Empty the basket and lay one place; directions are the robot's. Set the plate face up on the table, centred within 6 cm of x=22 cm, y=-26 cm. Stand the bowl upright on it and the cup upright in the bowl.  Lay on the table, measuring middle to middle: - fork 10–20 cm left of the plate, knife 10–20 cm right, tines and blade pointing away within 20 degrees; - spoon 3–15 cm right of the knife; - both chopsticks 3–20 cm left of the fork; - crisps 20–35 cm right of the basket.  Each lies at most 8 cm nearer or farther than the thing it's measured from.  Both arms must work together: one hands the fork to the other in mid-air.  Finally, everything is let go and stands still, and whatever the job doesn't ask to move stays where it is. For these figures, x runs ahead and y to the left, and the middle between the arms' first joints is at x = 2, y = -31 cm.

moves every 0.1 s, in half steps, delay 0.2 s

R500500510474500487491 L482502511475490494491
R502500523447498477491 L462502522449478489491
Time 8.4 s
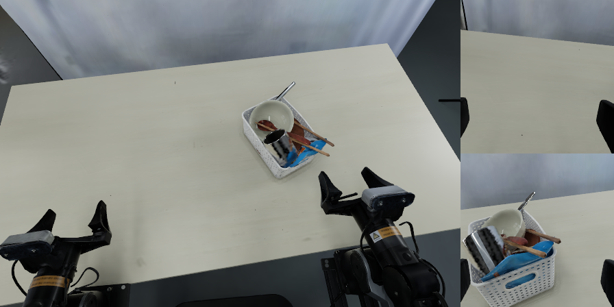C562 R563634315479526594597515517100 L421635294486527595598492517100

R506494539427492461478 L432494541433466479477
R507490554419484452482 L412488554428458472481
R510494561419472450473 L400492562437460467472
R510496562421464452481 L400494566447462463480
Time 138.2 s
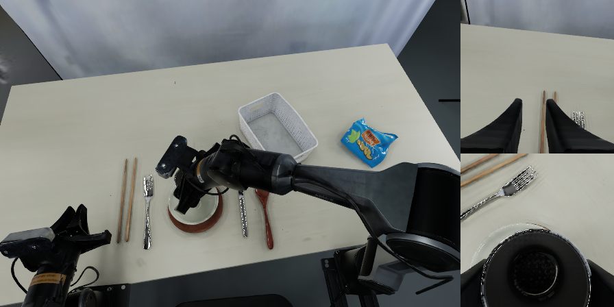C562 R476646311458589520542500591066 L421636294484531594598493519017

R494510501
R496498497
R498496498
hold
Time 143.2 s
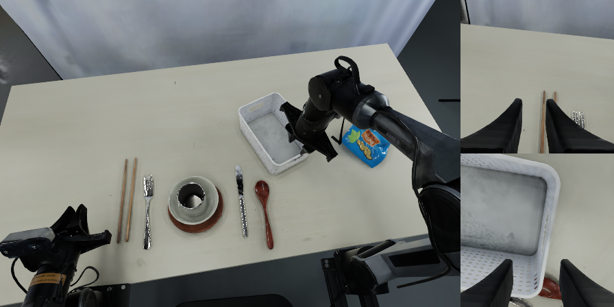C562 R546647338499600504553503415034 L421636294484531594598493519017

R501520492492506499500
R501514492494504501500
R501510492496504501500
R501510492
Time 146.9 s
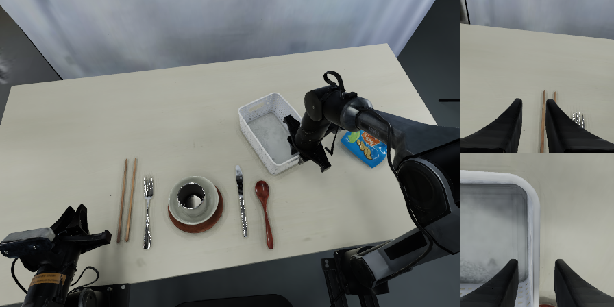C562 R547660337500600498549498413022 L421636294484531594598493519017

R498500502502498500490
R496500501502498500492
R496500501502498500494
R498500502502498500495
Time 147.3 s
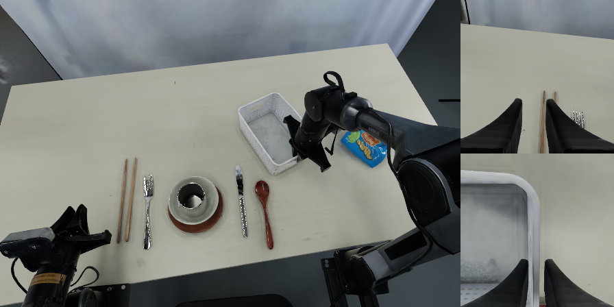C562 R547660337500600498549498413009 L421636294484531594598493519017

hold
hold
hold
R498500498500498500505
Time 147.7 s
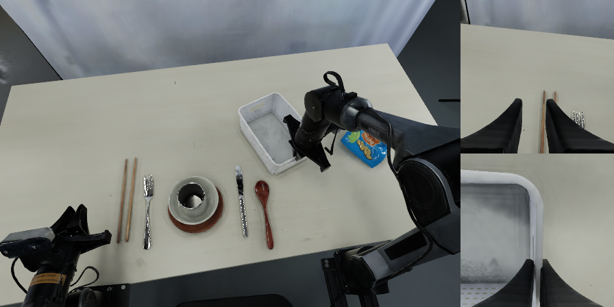C562 R547660337500600499549499413003 L421636294484531594598493519017

hold
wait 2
R507500493
R516500489498496500500
R521500485498494500500
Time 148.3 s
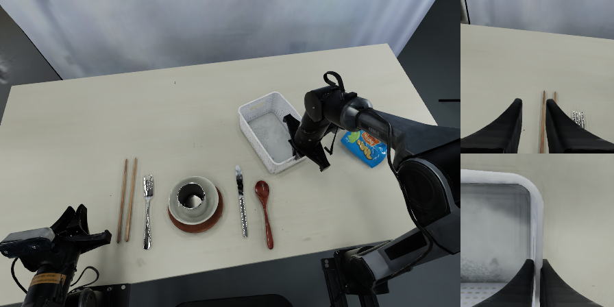C562 R546660338499600500549500413003 L421636294484531594598493519017

R525500482498492500500
R521500485
R514500488
R508500491
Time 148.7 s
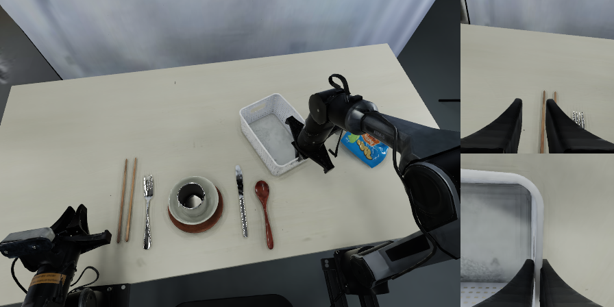C562 R549660336499600501552501415003 L421636294484531594598493519017

R507500493
R507500493496500497523
R505500493496500497523
R505500495498500500514
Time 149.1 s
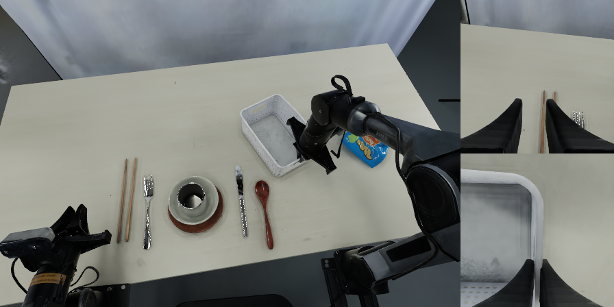C562 R549660336499600501552501415007 L421636294484531594598493519017

R505498497
R504498499
R504496501
R504496501
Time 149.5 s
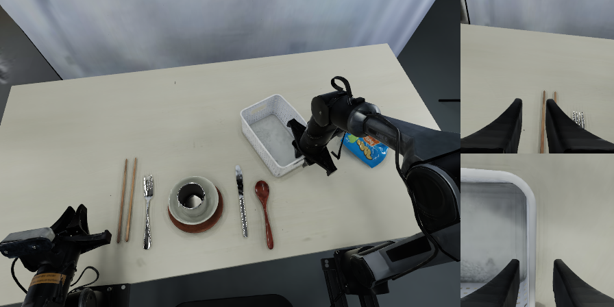C562 R550660335499600499552500415024 L421636294484531594598493519017

R504496503
R504496503
R504496503
R504496503
R504496503
R502496502
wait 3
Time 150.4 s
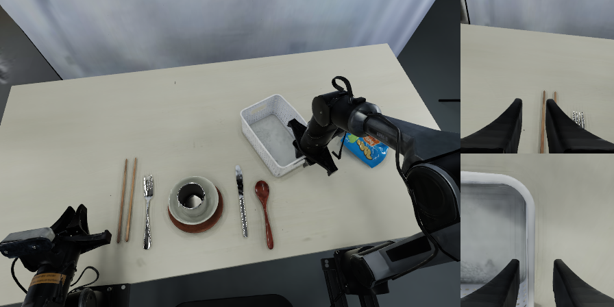C562 R550660335500600499552500415024 L421636294484531594598493519017

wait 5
R499468504
R499440504
R505408493513486504500
R512394480525470510500
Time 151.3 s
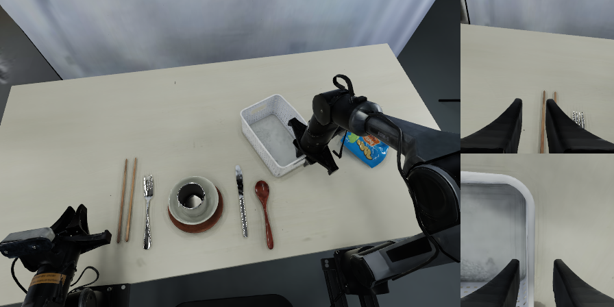C562 R550658335499600499552500415024 L421636294484531594598493519017

R522418465543448509500
R528454452554434507500
R531482446563430498500
R529486458576430494500
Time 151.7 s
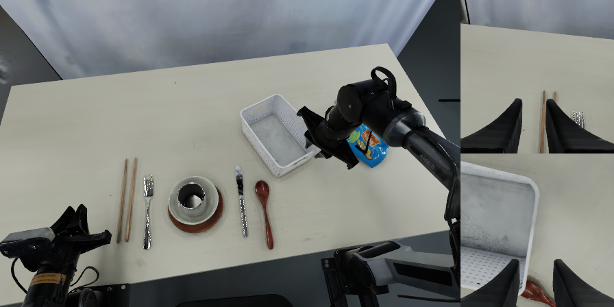C562 R553641330492598518570518431024 L421636294484531594598493519017

R529482462588434484500
R528478464597438478500
R528476466607448467500
R528474466614456460500
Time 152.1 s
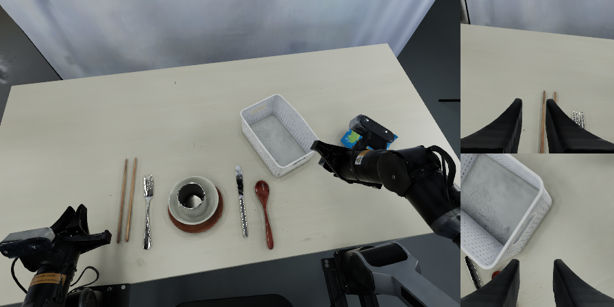C562 R559638321483582554590536475024 L421636294484531594598493519017

R524476476605472465500
R519478483593482467500
R509482495558490479500
R502488500530496489500
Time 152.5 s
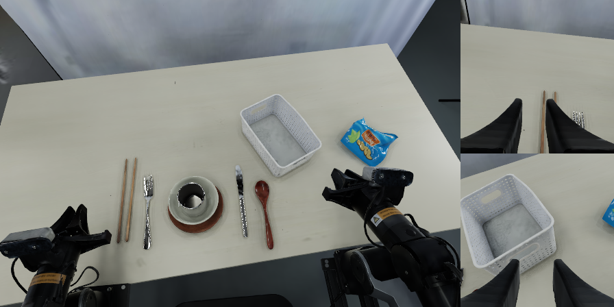C562 R563635315480542588597522511024 L421636294484531594598493519017

R499490504513498496500
R497492504508500499500
R497494504506500501500
R499496504
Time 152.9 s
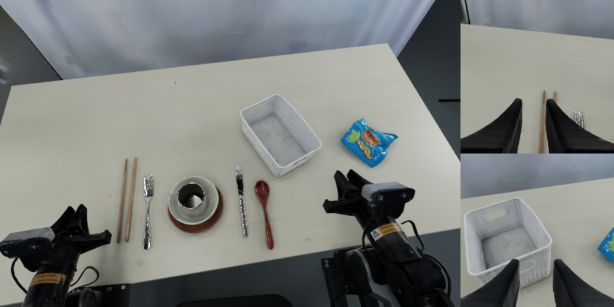C562 R563634315480533592598515516024 L421636294484531594598493519017

R499496504
R499498504
R499498504
R499498504
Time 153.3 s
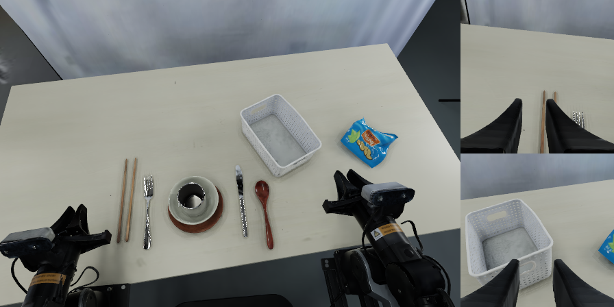C562 R563634315480533592598515516024 L421636294484531594598493519017

R501496504
R501496504
R501496504
R499496504
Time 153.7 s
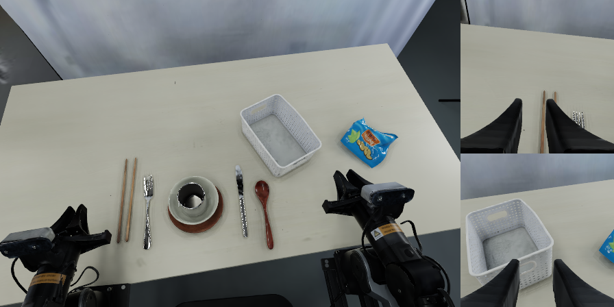C562 R563634315480533592598515516024 L421636294484531594598493519017

R499496504
R501496504
R501496504
R501496504
R501496504
R501496504
R499496504
